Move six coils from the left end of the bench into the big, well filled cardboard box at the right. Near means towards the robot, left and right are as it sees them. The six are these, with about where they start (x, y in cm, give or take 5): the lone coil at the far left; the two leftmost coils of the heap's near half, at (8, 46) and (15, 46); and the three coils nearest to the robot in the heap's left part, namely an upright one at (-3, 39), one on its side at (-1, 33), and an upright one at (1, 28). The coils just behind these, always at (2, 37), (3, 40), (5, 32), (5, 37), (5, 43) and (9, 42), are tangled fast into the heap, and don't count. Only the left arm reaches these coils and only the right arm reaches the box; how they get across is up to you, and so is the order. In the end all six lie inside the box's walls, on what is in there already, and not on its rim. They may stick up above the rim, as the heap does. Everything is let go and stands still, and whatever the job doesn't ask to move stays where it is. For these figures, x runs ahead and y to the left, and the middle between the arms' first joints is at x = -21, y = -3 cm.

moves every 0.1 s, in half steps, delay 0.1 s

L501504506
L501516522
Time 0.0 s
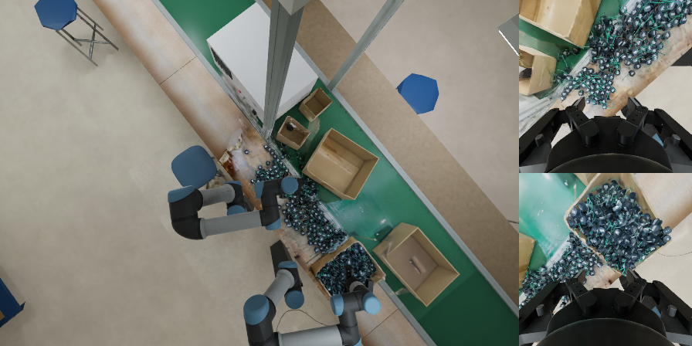C587 R621799119501600499488499401085 L533800246500600499486499401085

L501534546500504500500
L498556573500506500500
L491582605500508500500
L476606634500510500500
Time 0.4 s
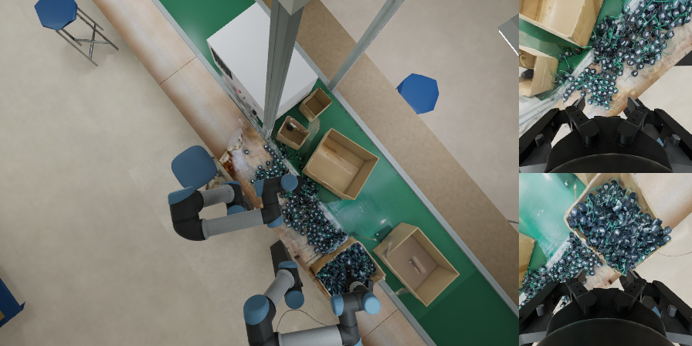C587 R621799119501600499488499401085 L534804252500600499485499401085

L456626659500512500500
L430644677501514502500
L399658687501516502500
L410626645501512502500
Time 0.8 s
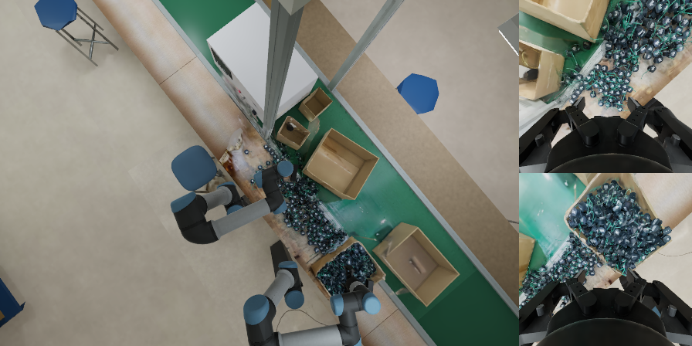C587 R621799119501600499488499401085 L529819272501600500480500402085

L387634642501512502500
L364638635501512502500
L336650632499514503500
L361620601498512501500
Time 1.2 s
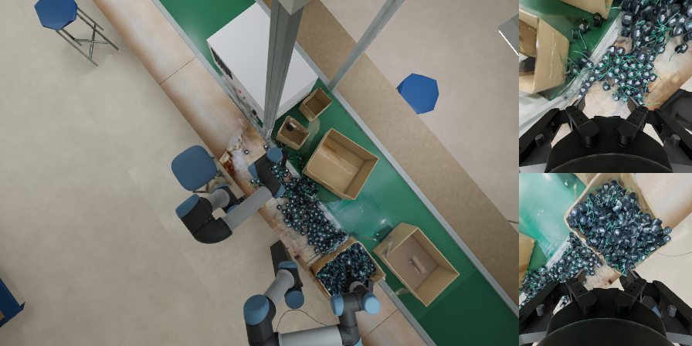C587 R621799119501600499488499401085 L515834290501600500475500403085

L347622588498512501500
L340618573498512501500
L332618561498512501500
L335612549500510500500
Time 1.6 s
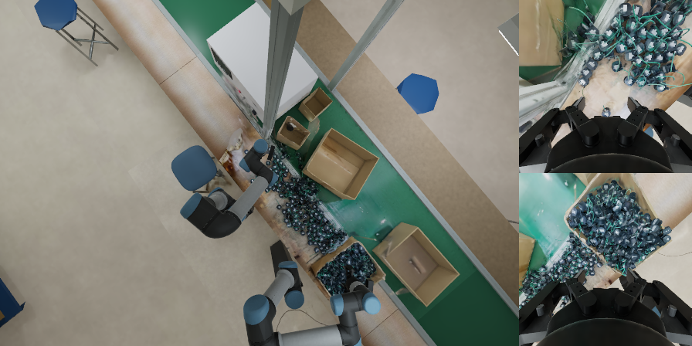C587 R621799119501600499488499401085 L497849301500600500470500405085

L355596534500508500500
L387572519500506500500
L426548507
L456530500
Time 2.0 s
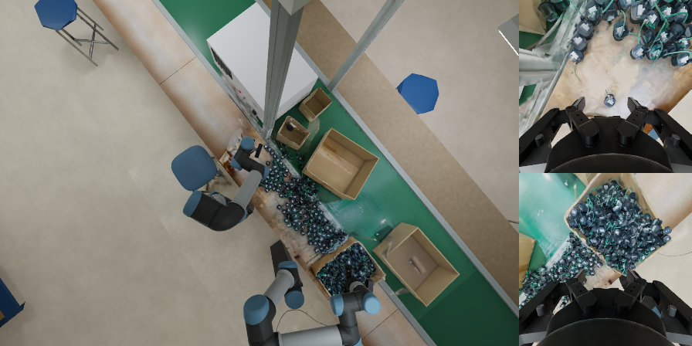C587 R621799119501600499488499401085 L481859306501600501467501406085

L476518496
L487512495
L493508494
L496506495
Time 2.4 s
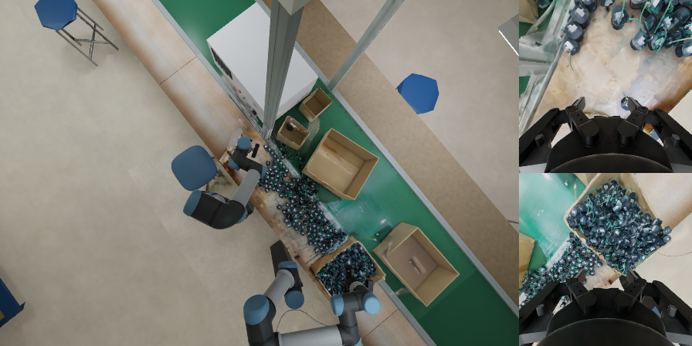C587 R621799119501600499488499401085 L478861306501600501466501406085

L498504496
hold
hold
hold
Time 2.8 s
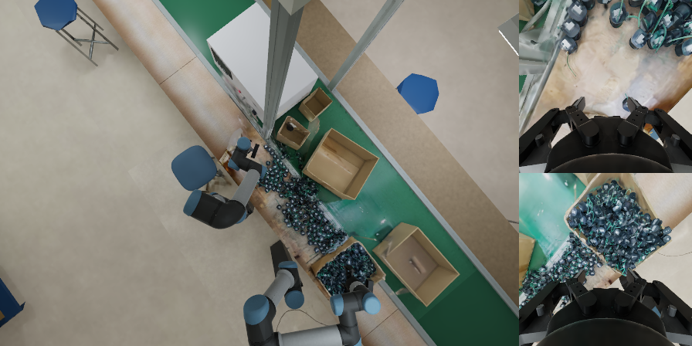C587 R621799119501600499488499401085 L478861305500600500466500406085

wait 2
L500498500500500500469
L500498500500500500469
L500496500500500500469
hold
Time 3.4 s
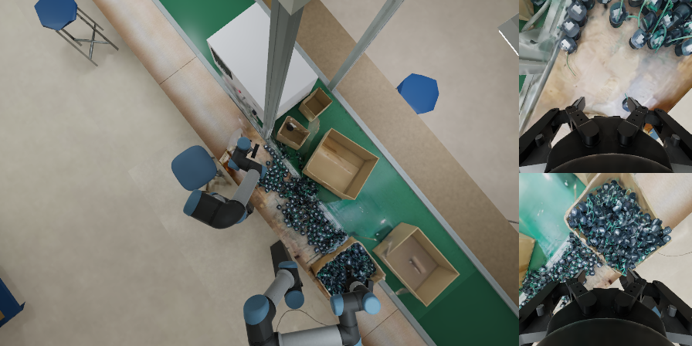C587 R621799119501600499488499401085 L478861305500600500466500406073

L501496502500500500481
L501496502500500500495
L502496504
L501498502
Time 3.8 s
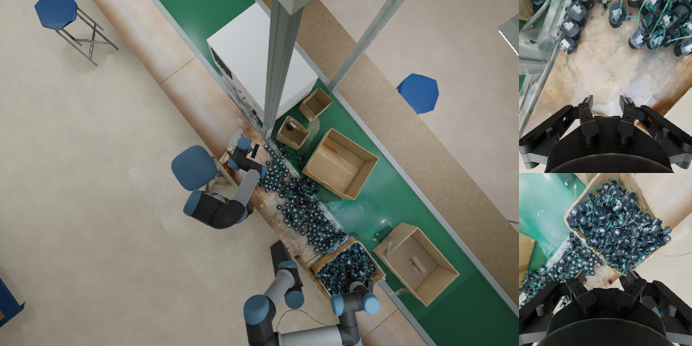C587 R621799119501600499488499401085 L478861305500600500466500406054

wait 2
L474504477
L424514429
L401520404
L413520415
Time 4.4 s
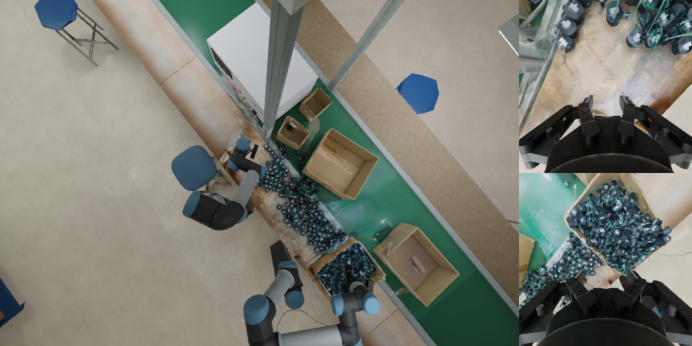C587 R621799119501600499488499401085 L473861301500600500466500406054

L436516437
L463510462
L479506479
L490504487
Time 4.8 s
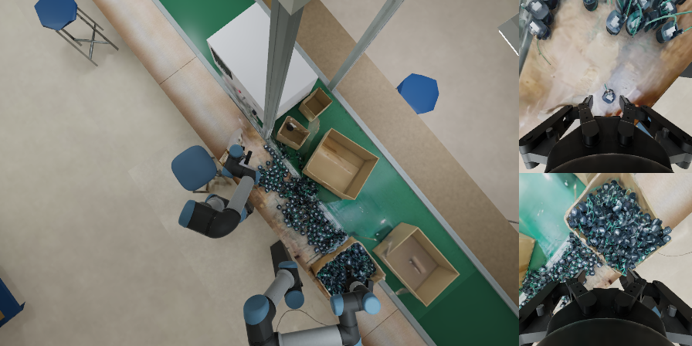C587 R621799119501600499488499401085 L466863294500600500466500406054

L494504492
L496504495
hold
hold
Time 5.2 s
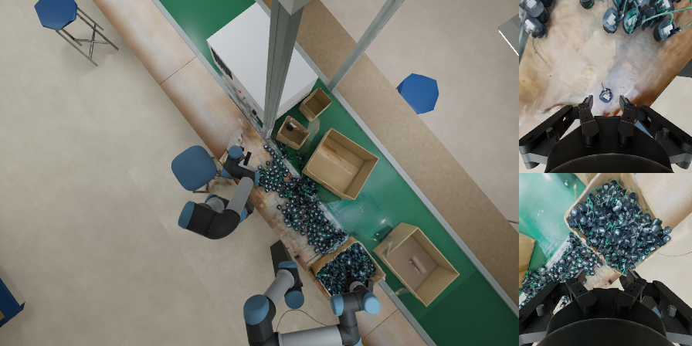C587 R621799119501600499488499401085 L465863293500600500466500406054

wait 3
L501520502
L497556503
L495572504
L495564502
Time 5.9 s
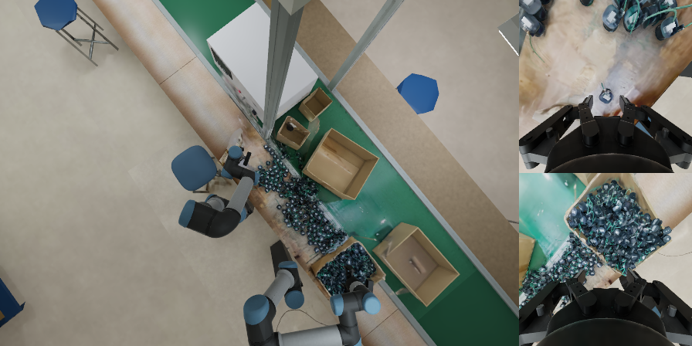C587 R621799119501600499488499401085 L465867294500600500466500406054

L496546500
L497526499
L497514499
L497508499
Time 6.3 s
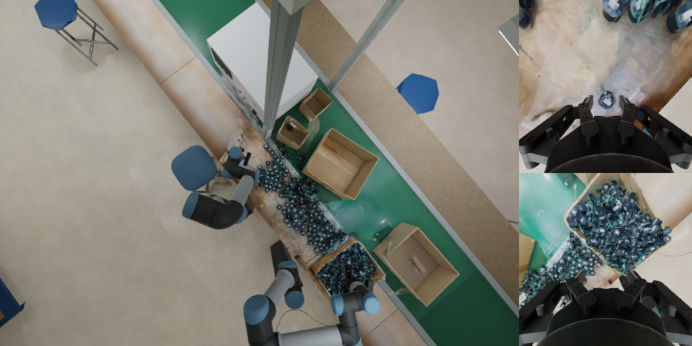C587 R621799119501600499488499401085 L465872294500600500466500406054

L499504498
hold
hold
hold
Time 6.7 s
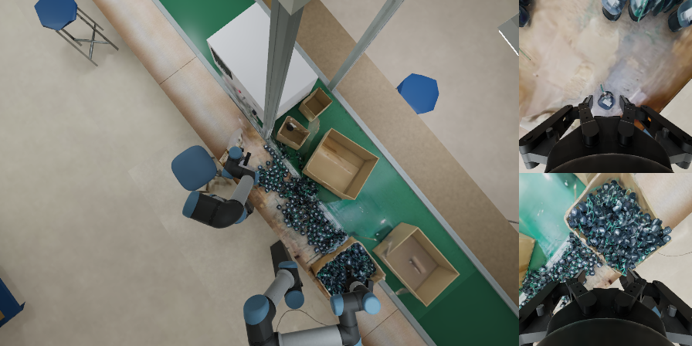C587 R621799119501600499488499401085 L465873294500600500466500406054

hold
L500498500500500500460
L500498500500500500460
L500498500500500500460
hold
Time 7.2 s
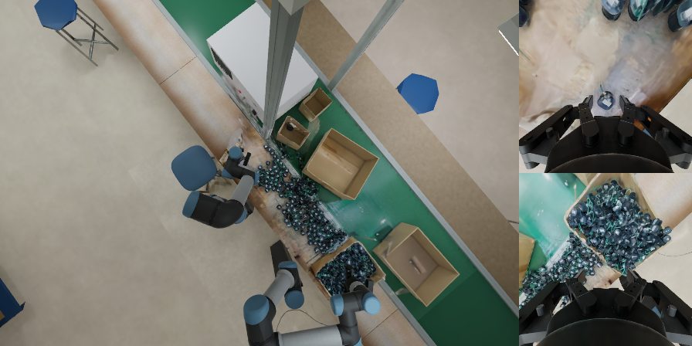C587 R621799119501600499488499401085 L465873294500600500466500406042

L501496502500500500460
L501496502500500500467
L501486502500500500467
L501474502500500500467
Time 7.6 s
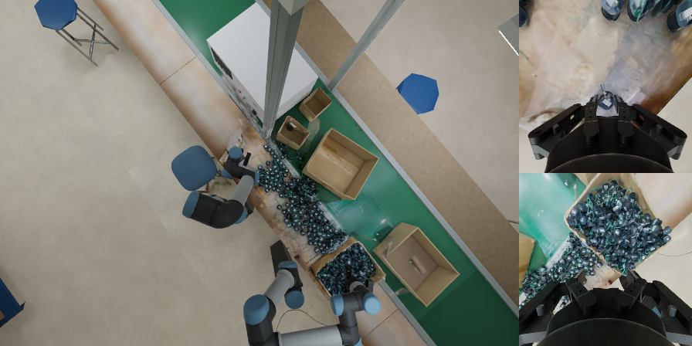C587 R621799119501600499488499401085 L465872293500600499466499406033

L501470502
R474464496 L501440502
R447428496 L502414504
R424392493 L518382485502504499490
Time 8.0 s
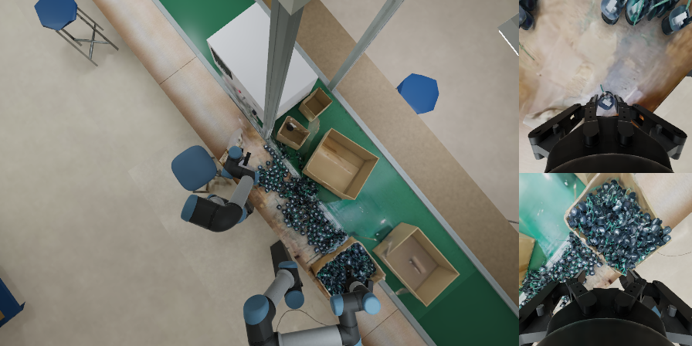C587 R619798119500600499488499401085 L465867293500600499466499406033

R408368491 L536358468502506499490
R399356491 L559352442502510499490
R393350492 L578354420502512499490
R417384492 L566390432500510500490
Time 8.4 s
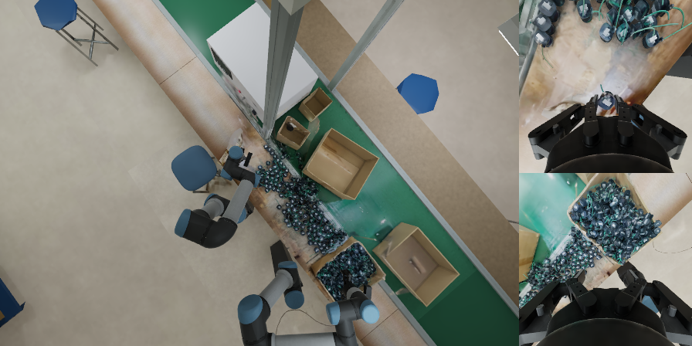C587 R608782118500600499488499401085 L469851289500600500463500407033

R415382493 L576400421500510500490
R413380492 L585406413500510500490
R406368492502498499500 L597402400500512500490
R399358491 L606396390500512500490
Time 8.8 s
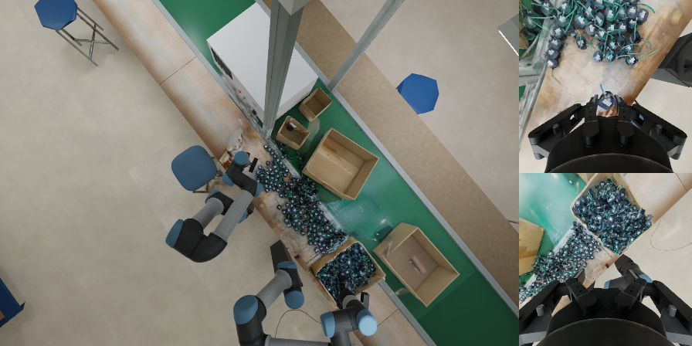C587 R598768117500600499488499401085 L479839279500600499459499409033

R420388493 L584420413500510500490
R417386492 L586418410502510499490
R413382493 L589414406502512499490
R404370493 L598406398502512499490
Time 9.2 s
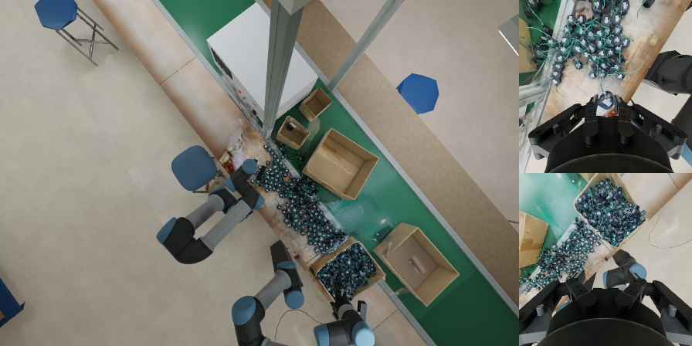C587 R588754116500600499488499401085 L490828267500600499455500411033

R397358492 L608398389500514500490
R420388493 L584420413500510500490
R417386492 L586416410500510500490
R415382493 L589414406500510500490
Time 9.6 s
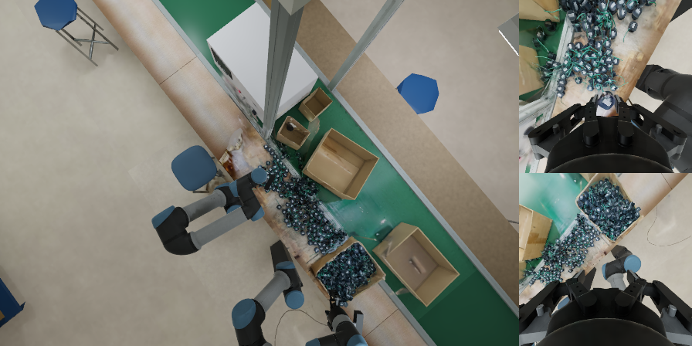C587 R577739115500600499488499401085 L502817255500600500451500413033

R406372492 L600404397500512500490
R399360491501498502500 L609398386500512500490
R422390492 L584420411502510499490
R419388491 L587416407502510499490
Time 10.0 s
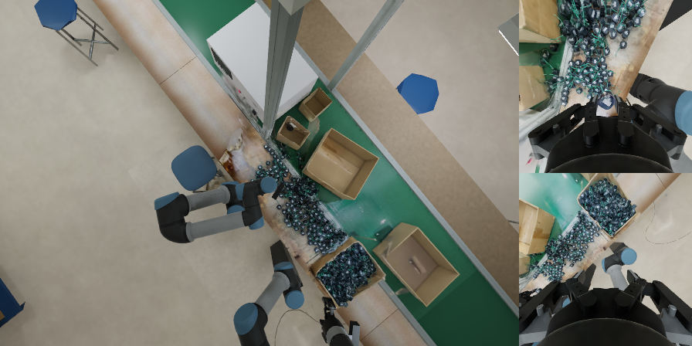C587 R566723114500600499489499401085 L514806243500600500447500415033

R417384492 L591414406500512500490
R433408493 L571432425500508500490
R452434496 L553452447500506500490
R471462498 L532472468
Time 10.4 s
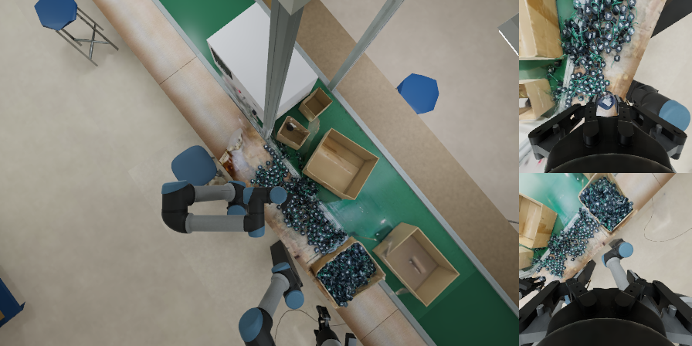C587 R558711113499600499489499401085 L523797234500600500444500417033

R484482499 L517486484
R493490499 L509494491
R496496500 L507496497
L504498498
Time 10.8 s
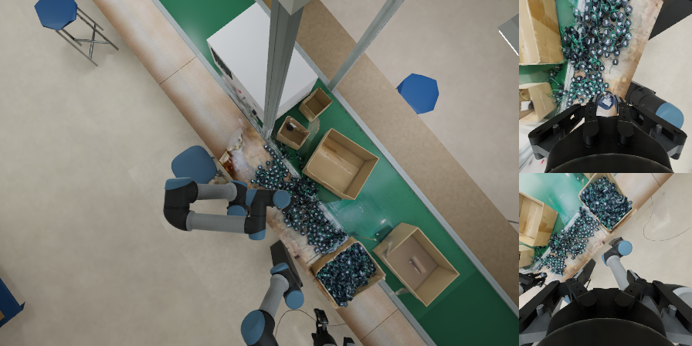C587 R556709113499600499489499401085 L525796232500600500443500418033

hold
hold
hold
hold
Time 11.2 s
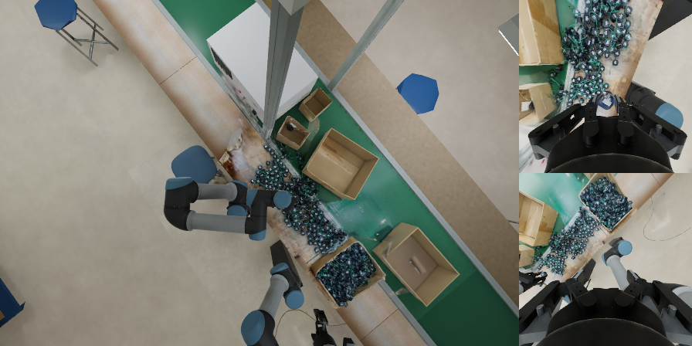C587 R555709113499600500489499401085 L525795231500600500443500418033

L506498499
L527490492500502500490
L562476481500504500490
L602462464499506498490
L650448444501510497490
L693442418500512496490
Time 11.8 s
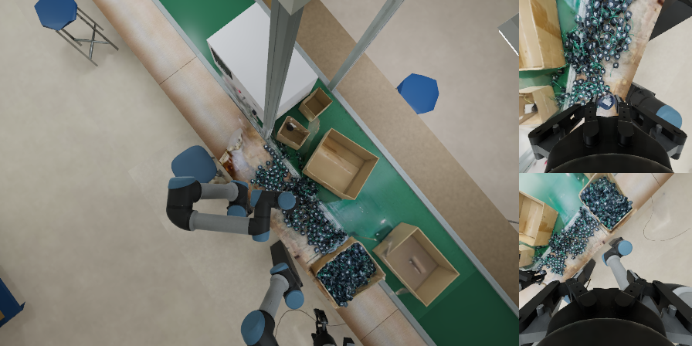C587 R556709113499600500489499401085 L533792229500600500442500419033

L733442389500514496490
L690456406500510496490
L715466379498512496490
L738478347498514496490
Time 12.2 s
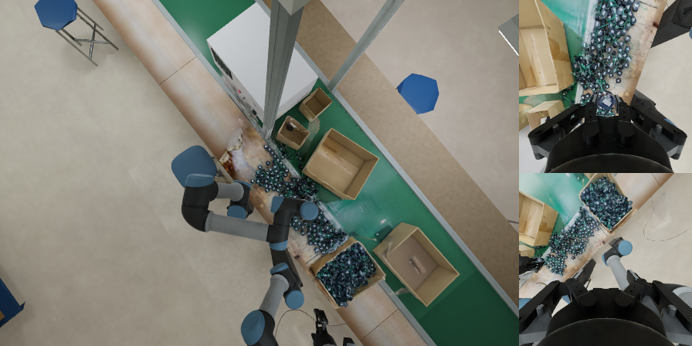C587 R556709113499600500489500401085 L558786218501600500438501422033

L691486370499512498490
L720500331498514496490
L660506369499510498490
L691522327498512496490
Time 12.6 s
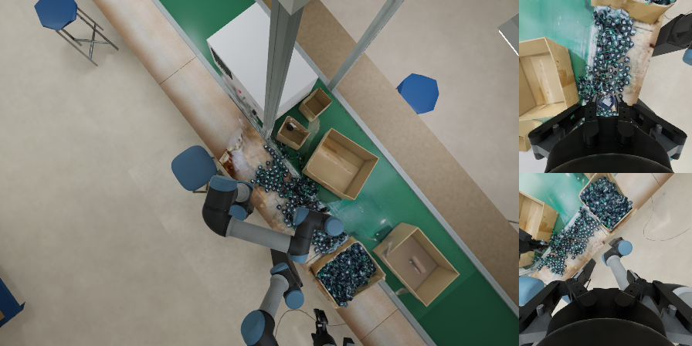C587 R556709113499600500489500401085 L583784200502600500433501425033

L714544281498514496490
L675542314498512496490
L690566272498512496490
L636554326498510496490
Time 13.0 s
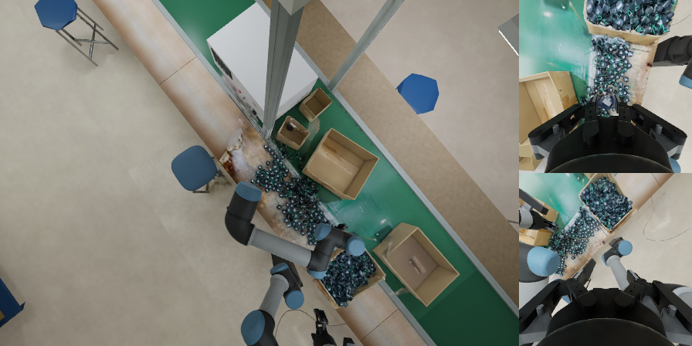C587 R556709113499600500489500401085 L606789178503600499430502429033

L648578285498512496490
L607562334498508496490
L619588289498510496490
L619614256498512496490
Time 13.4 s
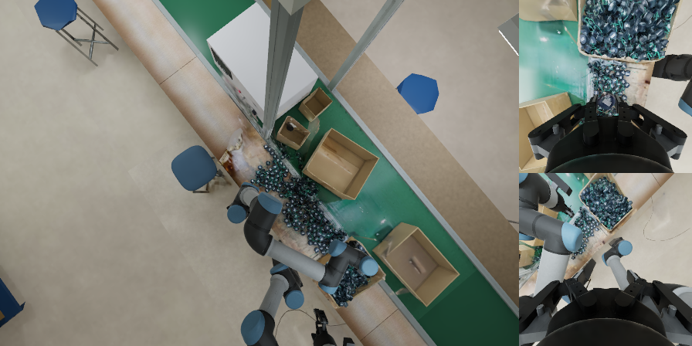C587 R556709113499600500489500401085 L622797156504600498427502432033

L594596296499510498490
L589616272499512498490
L576628267499512498490
L556604316499510498490
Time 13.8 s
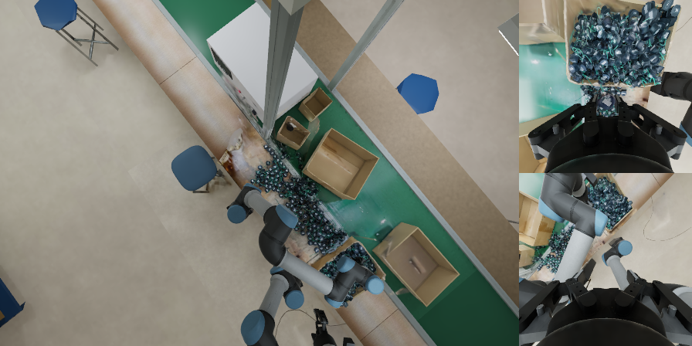C587 R556709113499600500489499401085 L634810129505600498424503435033

L547612314497508497490
L535610328497508497490
L527602343497508499490
L519584373499506498490
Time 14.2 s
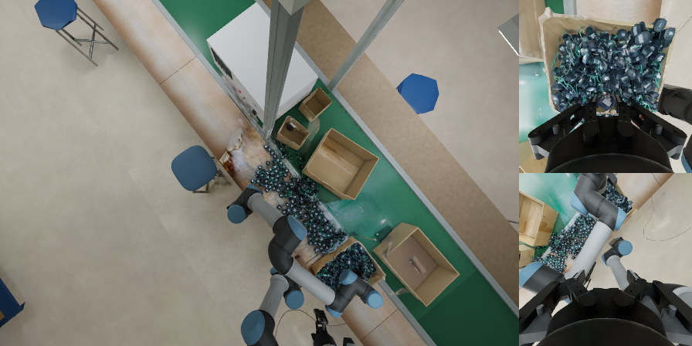C587 R555709113499600500489500401085 L640823107506600497421503438033

L511558414
L504534447
L503518472
L502510486
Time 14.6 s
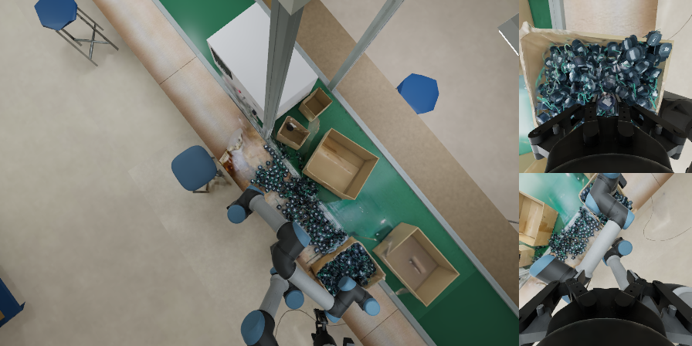C587 R555709113499600500489500401085 L641830097506600497420503440033

L501504493
L500502496
hold
hold
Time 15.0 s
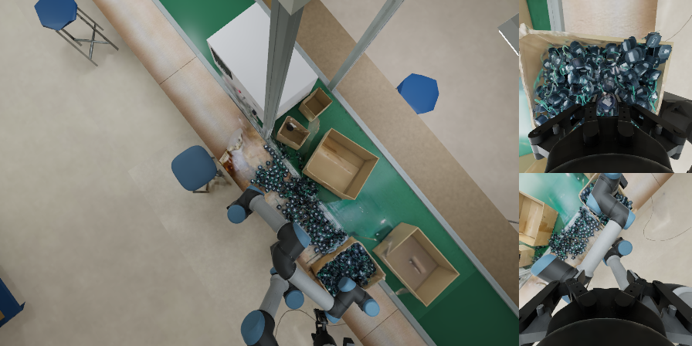C587 R555709113499600500489500401085 L641830096506600497420503440033

hold
L500502500
L500504500
L500508500
L501508502
L499510503
L499512503
L499512503
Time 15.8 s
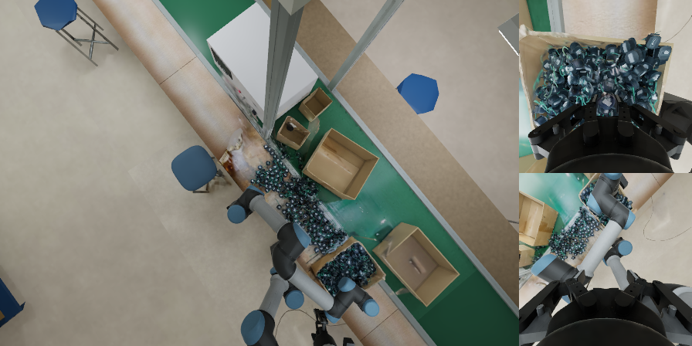C587 R555709113500600500489500401085 L641831096507600496420503440033

L499512503
L499512503
L499512503
L499512503
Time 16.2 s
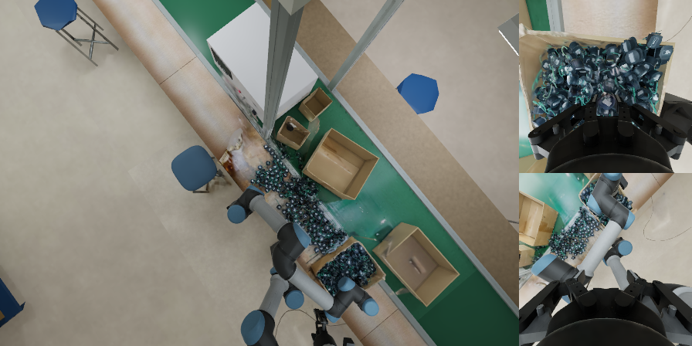C587 R555709113500600500489500401085 L641832096507600496420503440033

L499512503
L499512503
L497512503
L497512503
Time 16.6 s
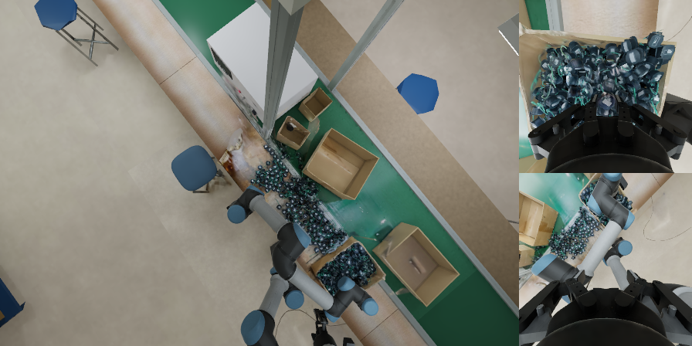C587 R555709113499600500489500401085 L641833096507600496420503440033

L497512503
L499512503
L500500500
hold
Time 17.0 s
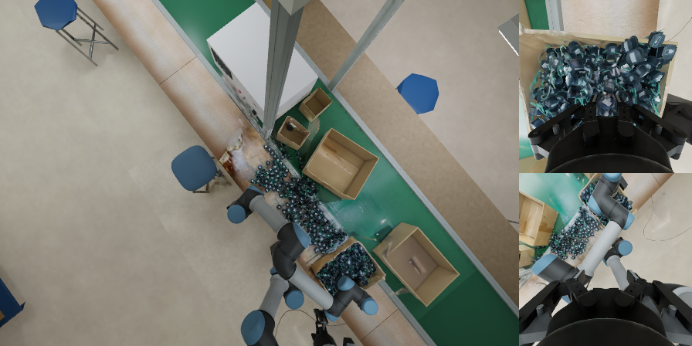C587 R556709113499600500489500401085 L642833096507600496420503440033

L500498500
hold
hold
hold
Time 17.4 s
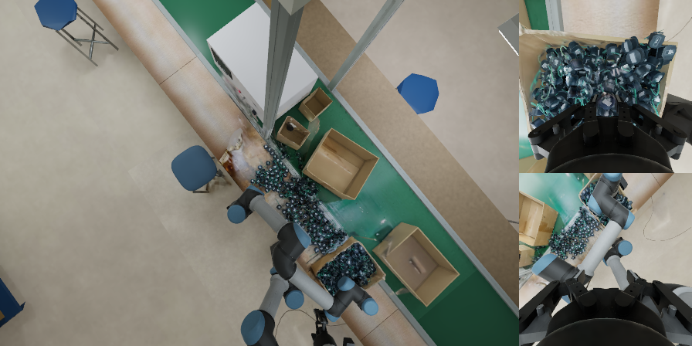C587 R556709113499600500489500401085 L642833096507600497420503440033

L499500503500500500519
L499500503500500500519
L499498503499500498519
L499498503499500498519
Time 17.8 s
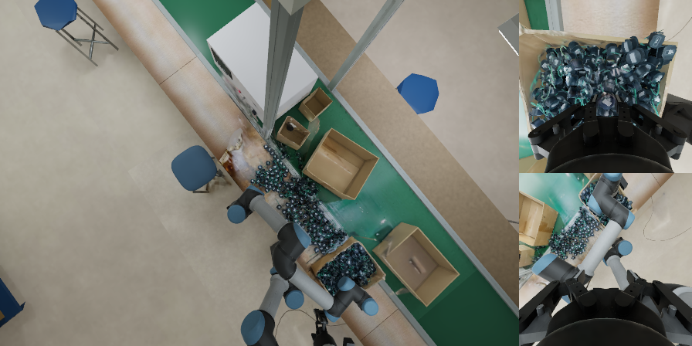C587 R556709113499600500489500401085 L642833096507600497420503440034

L501458502499500498517
L500420500
L488380521500496500504
L474348540500492500500
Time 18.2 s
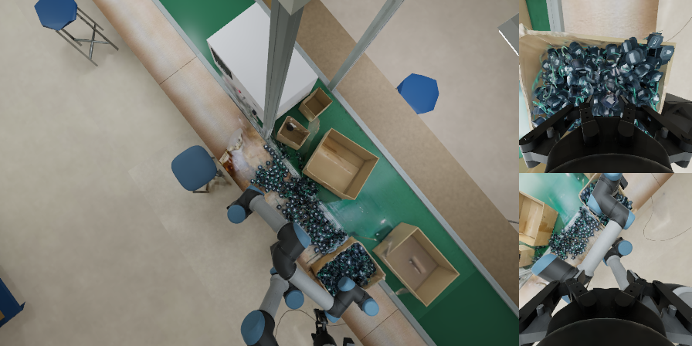C587 R556709113499600500489500401085 L641829096507600497420503440051

L454342572500488500505
L459374565499488498505
L448380583499488498500
L461416564499490498500
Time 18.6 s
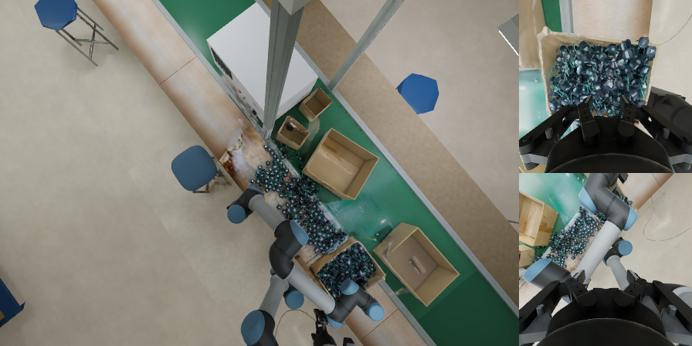C587 R556709113499600500489500401085 L637812102507600497423503436056

L472442548499494498500
L483464530
L490478518
L494486511
